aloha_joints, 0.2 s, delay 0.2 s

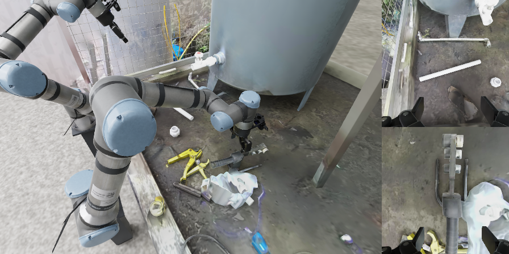R joints -85 -117 -90 -59 94 11, 674 -354 211, 8 7 -99, -9 -99 -8, 88. L joints -43 -52 -109 -86 69 43, 372 358 534, 50 2 -86, -1 -100 -2, 88. Camera 188 -794 958, 32 63 -71, 89 -46 0
[-0.759, -0.908, -1.910, -1.501, 1.211, 0.744, 1.00, -1.476, -2.045, -1.563, -1.022, 1.636, 0.184, 1.00]

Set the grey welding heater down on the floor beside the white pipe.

[-0.759, -0.908, -1.910, -1.501, 1.211, 0.744, 1.00, -1.488, -2.237, -1.371, -1.093, 1.656, 0.188, 1.00]
